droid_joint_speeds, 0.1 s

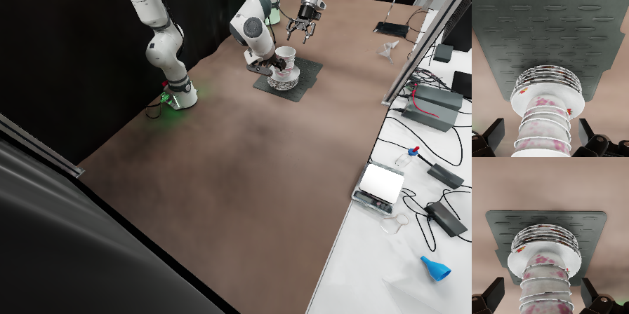R joints 20 -5 1 -143 55 137 67, 428 -256 199, -1 60 -80, -100 -1 1, 88. L joints -37 16 -11 -119 -53 153 -94, 427 4 196, 1 -60 -80, 100 2 0, 88. Camera 850 -1139 860, -36 42 -83, 83 55 -8

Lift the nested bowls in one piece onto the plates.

[0.00, -0.01, 0.00, 0.00, 0.00, 0.00, 0.00, 0.00, 0.01, 0.00, -0.01, 0.00, 0.00, 0.00, 0.00, 0.00]
